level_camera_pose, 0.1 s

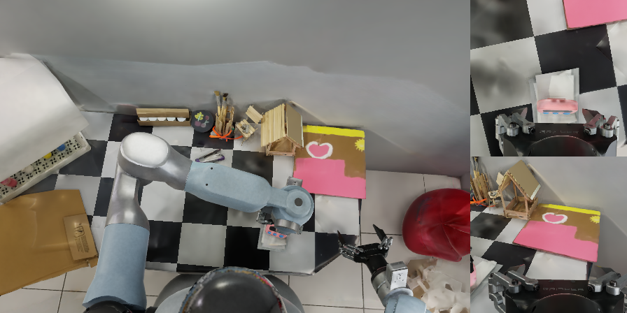R 362 1108 185, -14 61 78, 98 0 17, 104. L 145 1168 197, 0 100 1, 96 1 -28, 87. Camera 1233, 2 94 34, 100 -2 0
R591777296486561578598500517104 L536792299500600501596501472087

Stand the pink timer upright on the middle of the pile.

L530780299506600506596495472088
